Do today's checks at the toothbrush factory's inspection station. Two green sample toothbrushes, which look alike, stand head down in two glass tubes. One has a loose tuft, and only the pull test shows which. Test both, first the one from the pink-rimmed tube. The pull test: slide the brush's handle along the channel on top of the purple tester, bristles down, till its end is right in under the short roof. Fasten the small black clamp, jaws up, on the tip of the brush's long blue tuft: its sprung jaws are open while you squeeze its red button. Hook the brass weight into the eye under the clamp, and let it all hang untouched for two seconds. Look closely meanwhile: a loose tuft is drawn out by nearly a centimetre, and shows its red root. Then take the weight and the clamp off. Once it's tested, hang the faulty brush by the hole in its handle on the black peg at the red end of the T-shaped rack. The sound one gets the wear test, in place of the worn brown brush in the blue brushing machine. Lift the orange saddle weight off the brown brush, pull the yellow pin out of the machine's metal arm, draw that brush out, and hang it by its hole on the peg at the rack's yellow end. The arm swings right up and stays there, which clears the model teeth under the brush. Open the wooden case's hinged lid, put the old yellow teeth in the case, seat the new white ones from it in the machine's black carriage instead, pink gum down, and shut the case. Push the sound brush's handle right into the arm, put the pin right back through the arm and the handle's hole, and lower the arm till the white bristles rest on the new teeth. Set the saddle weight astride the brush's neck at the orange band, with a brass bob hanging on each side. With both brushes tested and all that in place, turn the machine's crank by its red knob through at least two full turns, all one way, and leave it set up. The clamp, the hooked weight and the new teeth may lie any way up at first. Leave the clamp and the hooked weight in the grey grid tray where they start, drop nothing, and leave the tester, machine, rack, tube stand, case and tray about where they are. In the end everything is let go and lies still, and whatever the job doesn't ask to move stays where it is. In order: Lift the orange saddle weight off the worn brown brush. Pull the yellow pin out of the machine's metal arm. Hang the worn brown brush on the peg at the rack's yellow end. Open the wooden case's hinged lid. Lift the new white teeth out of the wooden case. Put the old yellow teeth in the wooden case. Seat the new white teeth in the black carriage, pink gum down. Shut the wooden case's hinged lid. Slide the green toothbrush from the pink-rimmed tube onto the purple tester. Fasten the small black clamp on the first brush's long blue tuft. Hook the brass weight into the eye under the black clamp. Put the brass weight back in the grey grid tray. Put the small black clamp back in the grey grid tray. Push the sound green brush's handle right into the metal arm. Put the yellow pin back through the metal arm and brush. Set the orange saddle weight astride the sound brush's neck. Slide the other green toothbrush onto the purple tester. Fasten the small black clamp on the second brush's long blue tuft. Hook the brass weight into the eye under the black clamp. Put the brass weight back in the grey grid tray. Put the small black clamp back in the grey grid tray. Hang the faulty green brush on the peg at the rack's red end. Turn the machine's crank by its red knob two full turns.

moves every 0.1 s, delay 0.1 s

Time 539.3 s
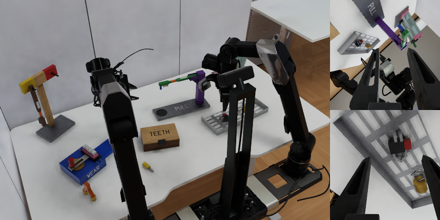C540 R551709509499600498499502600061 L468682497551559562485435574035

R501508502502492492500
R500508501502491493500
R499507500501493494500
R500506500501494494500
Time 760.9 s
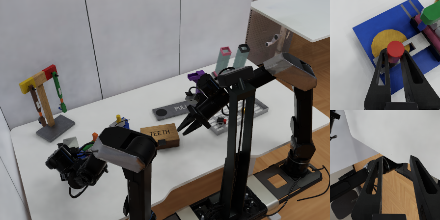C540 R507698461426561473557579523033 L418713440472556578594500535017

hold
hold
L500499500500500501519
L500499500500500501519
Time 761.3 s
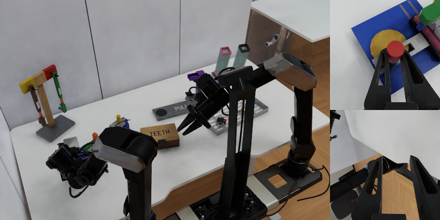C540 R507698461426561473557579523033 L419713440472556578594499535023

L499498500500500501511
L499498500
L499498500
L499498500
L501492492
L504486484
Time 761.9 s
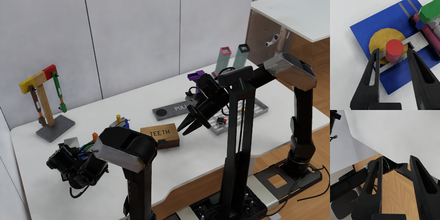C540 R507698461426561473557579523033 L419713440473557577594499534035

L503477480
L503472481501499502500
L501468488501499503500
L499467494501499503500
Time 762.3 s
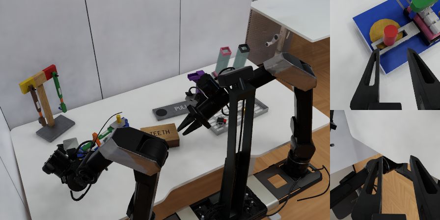C540 R507698461426561473557579523033 L422706433473558577594498534035

L499478499
L499490500
L500497499
hold
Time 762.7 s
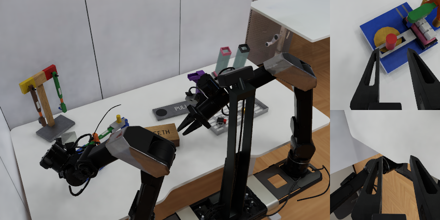C540 R507698461426561473557579523033 L421700433472557577594500534035

hold
hold
hold
hold
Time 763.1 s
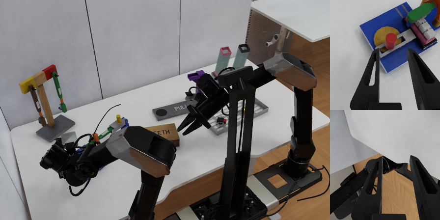C540 R507698461426561473557579523033 L421700433472557577594500534035

hold
hold
hold
hold
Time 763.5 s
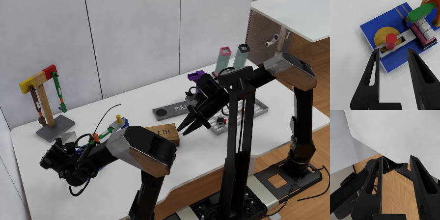C540 R507698461426561473557579523033 L421700432472557577594500534035

hold
hold
hold
hold
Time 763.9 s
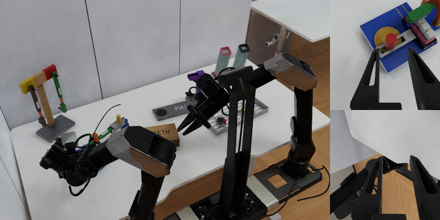C540 R507698461426561473557579523033 L421700432472557577594500534035

hold
hold
hold
hold
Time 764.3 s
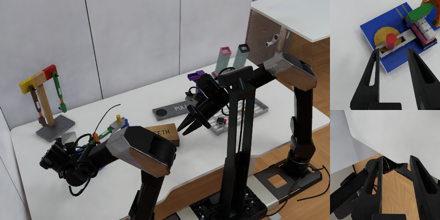C540 R507698461426561473557579523033 L421700432472557577594500534035

done
